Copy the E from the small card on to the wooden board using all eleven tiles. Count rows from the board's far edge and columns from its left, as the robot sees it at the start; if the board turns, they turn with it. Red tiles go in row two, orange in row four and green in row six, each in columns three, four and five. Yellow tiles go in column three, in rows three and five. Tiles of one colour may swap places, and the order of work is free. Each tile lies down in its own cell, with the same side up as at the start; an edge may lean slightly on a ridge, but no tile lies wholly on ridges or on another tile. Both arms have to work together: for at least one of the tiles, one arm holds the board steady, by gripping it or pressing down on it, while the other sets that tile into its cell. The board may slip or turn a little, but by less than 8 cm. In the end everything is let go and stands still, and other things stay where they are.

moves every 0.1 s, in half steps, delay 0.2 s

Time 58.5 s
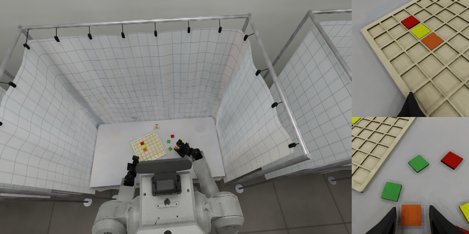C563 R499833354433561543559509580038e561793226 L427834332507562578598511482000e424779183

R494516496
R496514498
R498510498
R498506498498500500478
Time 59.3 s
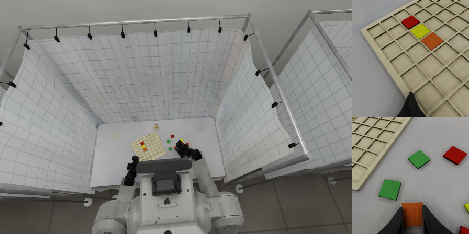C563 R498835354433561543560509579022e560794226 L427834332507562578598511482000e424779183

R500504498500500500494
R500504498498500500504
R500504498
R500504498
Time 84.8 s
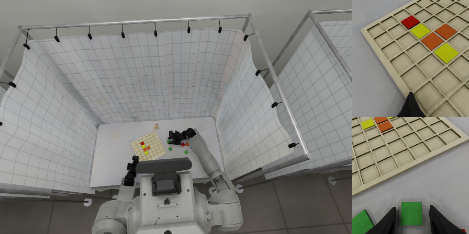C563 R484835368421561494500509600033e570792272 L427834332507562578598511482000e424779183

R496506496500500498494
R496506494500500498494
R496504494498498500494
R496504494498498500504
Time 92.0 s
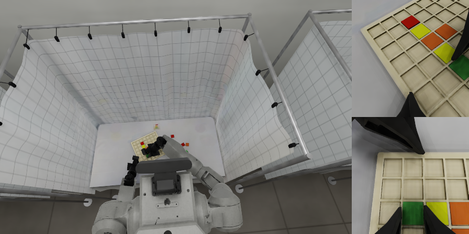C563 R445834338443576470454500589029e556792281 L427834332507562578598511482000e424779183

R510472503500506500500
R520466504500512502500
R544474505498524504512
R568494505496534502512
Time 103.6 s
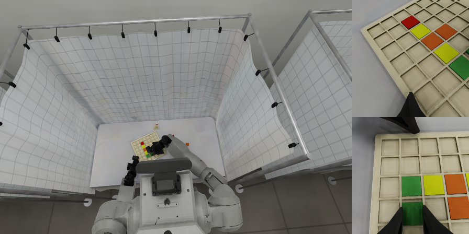C563 R452834341440576473458499591022e560792279 L427834333507562578598511482000e424779183

hold
hold
R500500498500500498514
R500498498500500498510
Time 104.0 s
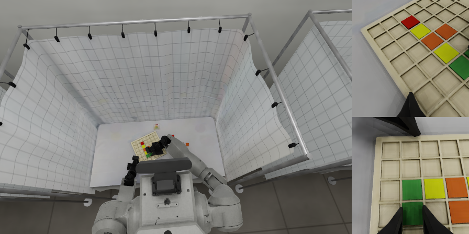C563 R451834341441576473458499591022e560792279 L427834333507562578598511482000e424779183

R500490498500500500506
R502480500
R508472505500508500500
R511466507498514502500
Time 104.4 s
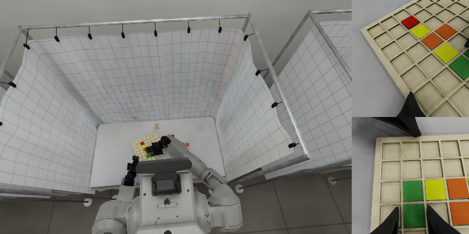C563 R451834340441576473458499591032e560792278 L427834333507562578598511482000e424779183

R525474510498524504513
R537486511496532504513
R547500510494536504508
R548506506494536504500
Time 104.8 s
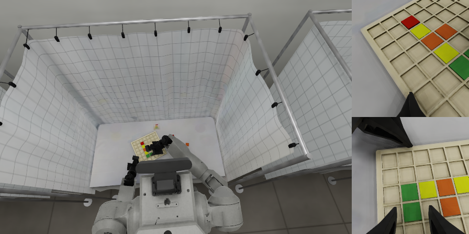C563 R452827342436574480469500595040e561793274 L427834333507562578598511482000e424779183

R546506506496536504500
R544502505496536506500
R544502505496536506500
R544504505496538506500
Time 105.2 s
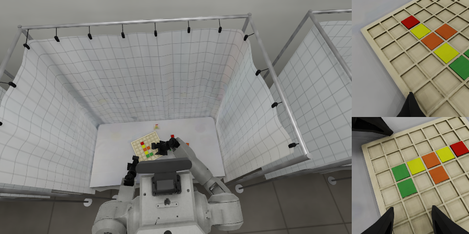C563 R461827345431572495495502600044e565795262 L427834333507562578598511482000e424779183

R542502505495536508500
R540502505497536508500
R538500505497536508500
R538500505497536508500
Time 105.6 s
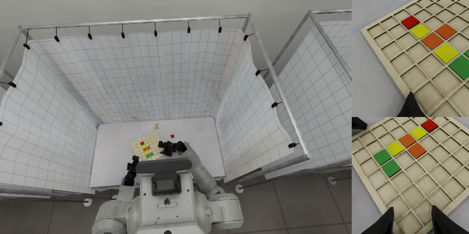C563 R471828348429569512521504598044e565795248 L427834333507562578598511482000e424779183

R538500505497536508500
R540498507497538508500
R534502505499536508500e443494429
R528506502500530506500e443492439
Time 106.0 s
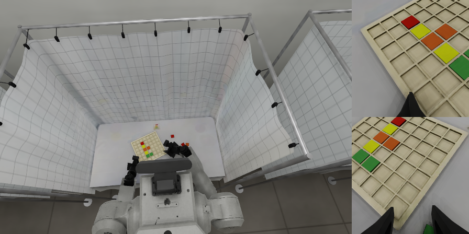C563 R480828351432566530545506589044e559795235 L427834333507562578598511482000e424779183

R518506499500522506500
R514506503500518506500
R515506507502518504500
R515506507502516502500
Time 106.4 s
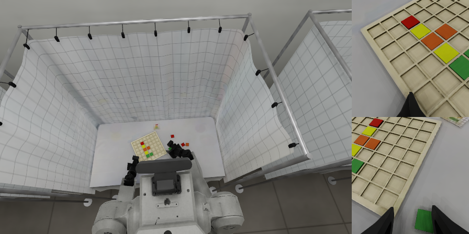C563 R484830351436564543561509578044e550794224 L427834333507562578598511482000e424779183

R512510501500514502500
R506506500500510502500
R508506503500510502500
R510506505502510502500e507498492
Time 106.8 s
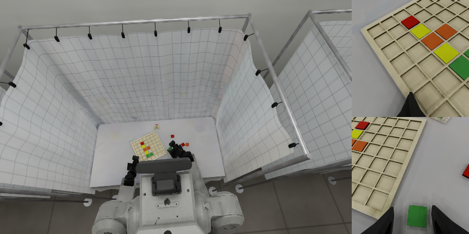C563 R487831352440562550569509572044e545793220 L427834333507562578598511482000e424779183

R510504505502506502500e512500497
R508504501
R506502500
hold
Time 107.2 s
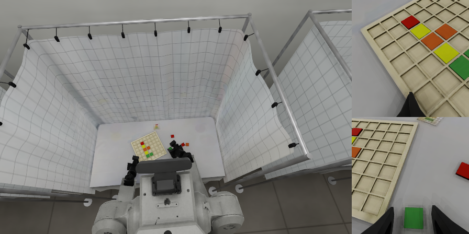C563 R487831353441560554573510568044e544792218 L427834333507562578598511482000e424779183

R504500500
R504500500
hold
R504508498500500500495
R502514498500500500495
R502518498
R504518498
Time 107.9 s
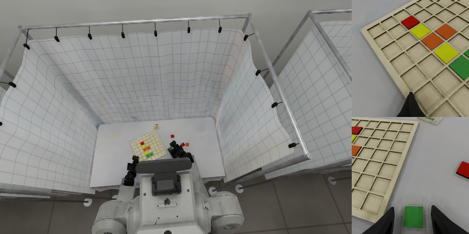C563 R488832353441560554572510568041e544792218 L427834333507562578598511482000e424779183

R504516500e520502504
R504512500e522502504
R506510502
R502508502
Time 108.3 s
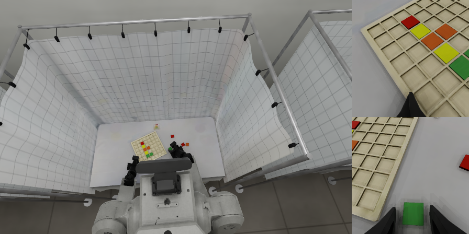C563 R488835353441560553572511568039e545792218 L427834333507562578598511482000e424779183

R502508502500502498477
R502506502498502498477
R500506500498500500488
R500506500498500500494
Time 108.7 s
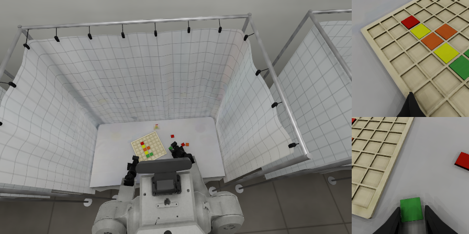C563 R489835353442560555573509568025e548793219 L427834333507562578598511482000e424779183

R500506498498500500494
R500506498498500500494
R500506500498500498504
R502504500
hold
R500502498
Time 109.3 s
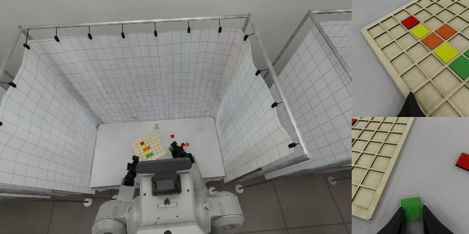C563 R489835354441560554572510568023e548793219 L427834333507562578598511482000e424779183

R500502498
R500486498
R500468498
R494452500502494500500
R488440501504486502500
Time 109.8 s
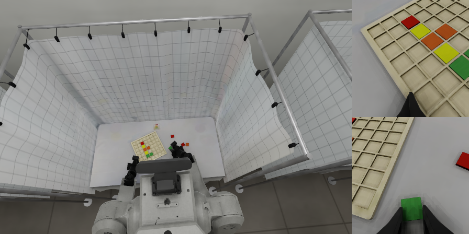C563 R489835353442562553573510568023e548793220 L427834333507562578598511482000e424779183

R480446504506474500500
R481460513508466499500
R479472514508462497500
R475480514508462497500
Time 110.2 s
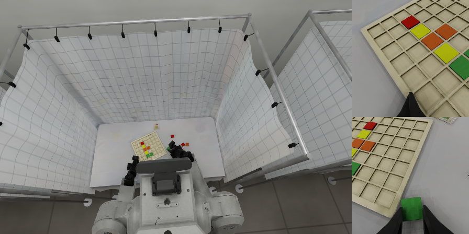C563 R485829350436563545564511576023e553793223 L427834333507562578598511482000e424779183

R471484510508462497500
R471484512508462497500
R471484512508460497500
R473484514508460495500
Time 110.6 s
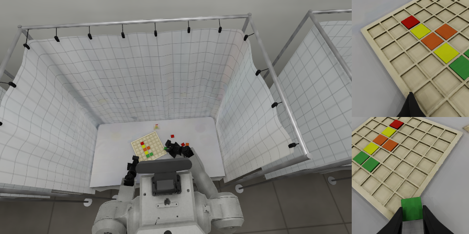C563 R479828350428564527541508591023e564795237 L427834333507562578598511482000e424779183

R471482514508460495500
R469482514508462495500
R469482514508462495500
R469482512508460495500
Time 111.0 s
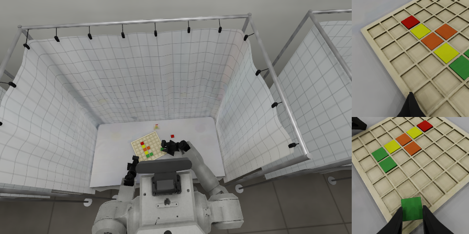C563 R473828349426567508514505599023e570794253 L427834333507562578598511482000e424779183

R469484512509460493500
R471484514511462493500
R473488512510464495500
R477492510510466495500
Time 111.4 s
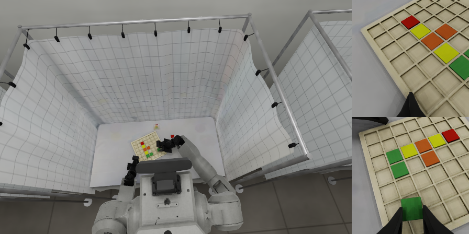C563 R466828349431571490487502599023e571792268 L427834333507562578598511482000e424779183

R485500511508476497500
R487500509506484498500
R486502501504492500500
R483502493
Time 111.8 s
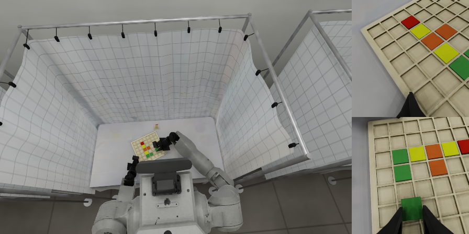C563 R463829350437576480468498595023e569790279 L427834333507562578598511482000e424779183

R483500489
R483498489
R483500489
R487498493
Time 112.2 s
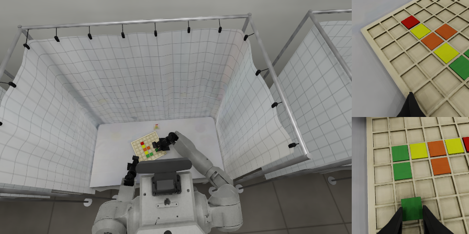C563 R463832349439577480467499594023e568790280 L427834333507562578598511482000e424779183

R487496493
R485496493
R487494493
R491494493
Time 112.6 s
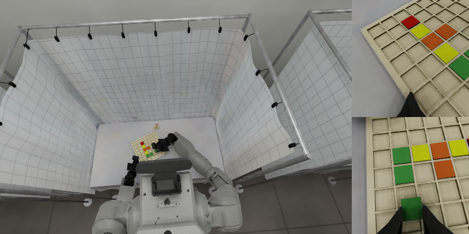C563 R461833348439577480467499594023e568791279 L427834333507562578598511482000e424779183

R492492497
R494492498
R494492498
R494492498
R496492498
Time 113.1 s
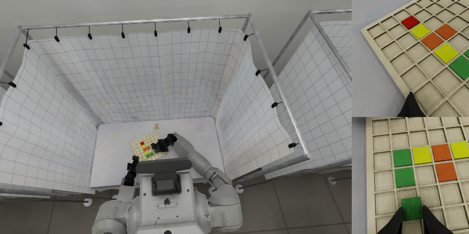C563 R461834347439577479466498594023e567791279 L427834333507562578598511482000e424779183

R496494500
hold
R502502496500498500500
R505506492500496500500
R505506488
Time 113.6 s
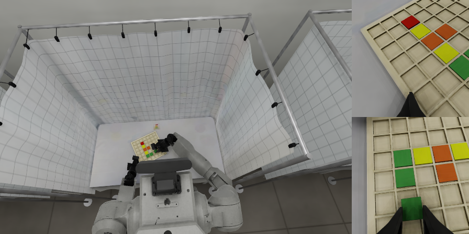C563 R460834347439576479466498594023e567791279 L427834333507562578598511482000e424779183

R503504488
R495502490
R489500491
R492500493
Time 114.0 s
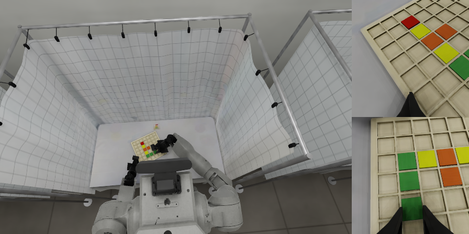C563 R460834346438576479464497593023e567791278 L427834333507562578598511482000e424779183

R494502494
R492502493
R492502495
R494500496
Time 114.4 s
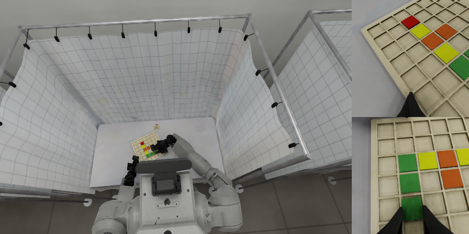C563 R459834345438576479464497593023e567791278 L427834333507562578598511482000e424779183

hold
hold
R500500498498500500514
R500498498498500500510
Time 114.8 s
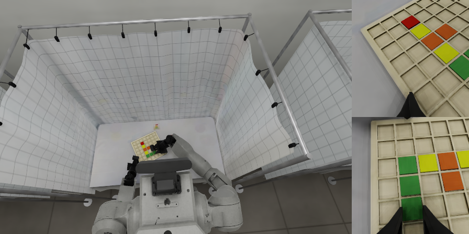C563 R458834345439576479464497593023e567791278 L427834333507562578598511482000e424779183

R498488500500500500506
R500480500
R508474503498506502500
R517470507498512502500
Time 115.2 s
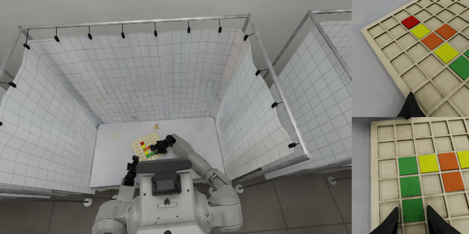C563 R458833345439576479465498594032e567791278 L427834333507562578598511482000e424779183

R537478513496524502511
R553488516496532504511
R567502515496538504507
R569508509494536504500
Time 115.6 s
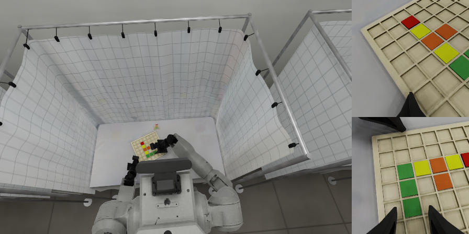C563 R460827346435574484475498597039e568792274 L427834333507562578598511482000e424779183

R566510507494536506500
R563506511494536506500
R565504513496538506500
R563504511496536506500
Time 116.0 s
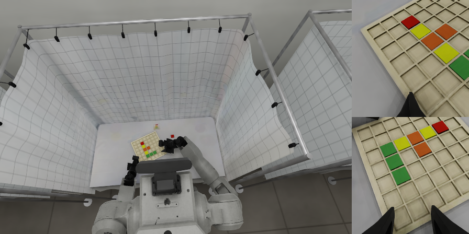C563 R473827350430571501502501600042e573793261 L427834333507562578598511482000e424779183

R563504511496536506500
R559504509495536508500
R559502511497538508500
R556504508497536508500
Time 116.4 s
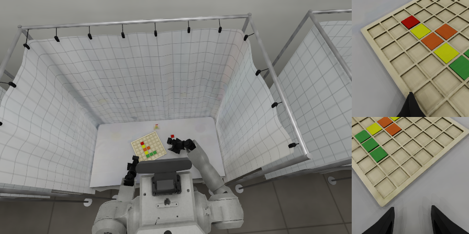C563 R487828355430569518528503596042e575793249 L427834333507562578598511482000e424779183

R556504508497536508500
R557502513497536508500
R534500505498522506500
R526504504500520506500
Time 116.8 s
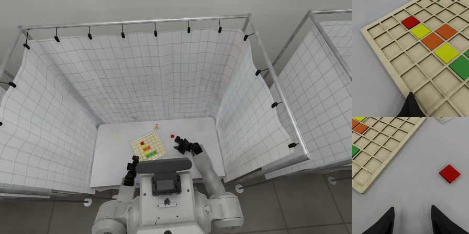C563 R500828358434566536552506585042e570794237 L427834333507562578598511482000e424779183

R531504509502522504500
R535504511502524504500
R518506501498512504500e468500477
R514506503500512504500e465500481
